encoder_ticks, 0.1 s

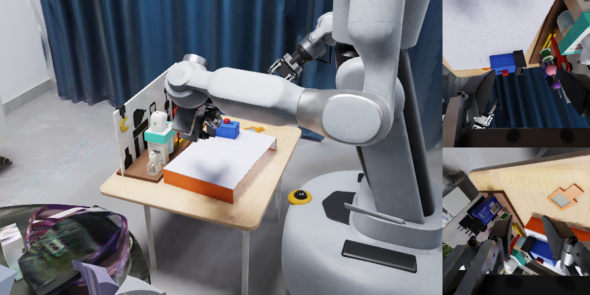R joints -96 45 23 101 160 0 14, 335 -278 119, 64 34 -69, -77 38 -52, 36. L joints 65 -67 -24 -96 -153 -2 -72, 398 106 177, 23 -68 -70, 97 14 19, 72. Camera -54 1102 756, 32 -80 -51, -93 -36 -1
952,2564,2304,3192,3870,2045,2207,36,2786,1286,1779,957,303,2027,1227,72

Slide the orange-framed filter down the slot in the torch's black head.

960,2639,2350,3196,3861,2075,2299,38,2824,1317,1736,925,294,2043,1238,73
